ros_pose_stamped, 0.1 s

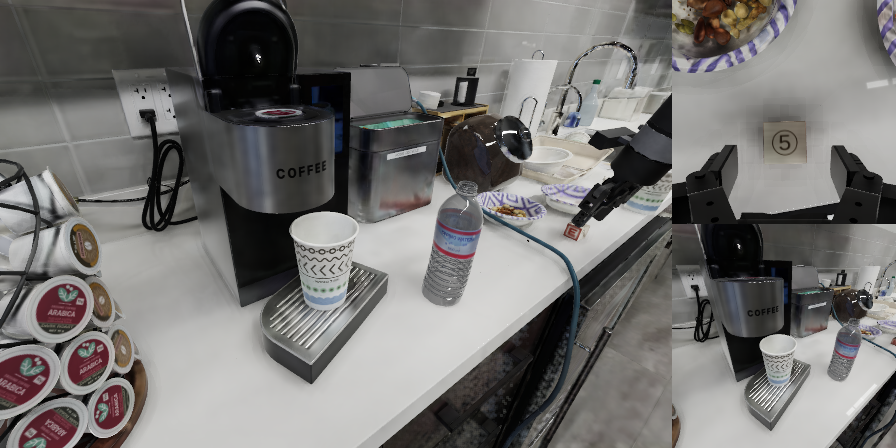R 527 -134 56, 30 -5 -95, -16 -99 0, 58. Camera 333 630 357, 72 -50 -48, -56 -83 1
pose: {position: {x: 0.5266, y: -0.1345, z: 0.0559}, orientation: {x: 0.985, y: -0.077, z: 0.155, w: 0.013}}
gripper: {position: 0.0581}

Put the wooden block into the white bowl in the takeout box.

pose: {position: {x: 0.5331, y: -0.1366, z: 0.0364}, orientation: {x: 0.986, y: -0.056, z: 0.156, w: 0.009}}
gripper: {position: 0.0583}
